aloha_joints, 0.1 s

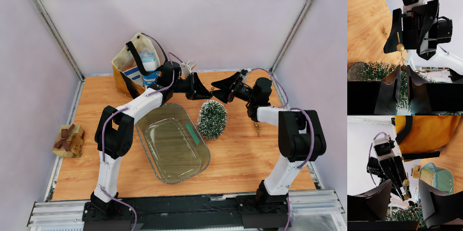R joints 0 105 55 50 -56 85, 434 -147 220, 56 83 -1, 7 -6 -100, 56. L joints -32 124 101 2 49 -53, 401 -118 216, 12 -96 -23, -32 -26 91, 12. Camera -129 38 872, 55 0 -83, -4 -100 -2
[-0.563, 2.163, 1.763, 0.033, 0.855, -0.932, 0.13, 0.004, 1.830, 0.964, 0.871, -0.970, 1.489, 0.63]

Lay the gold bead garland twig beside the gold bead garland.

[-0.563, 2.163, 1.763, 0.033, 0.855, -0.932, 0.00, 0.005, 1.838, 0.968, 0.866, -0.970, 1.481, 0.63]
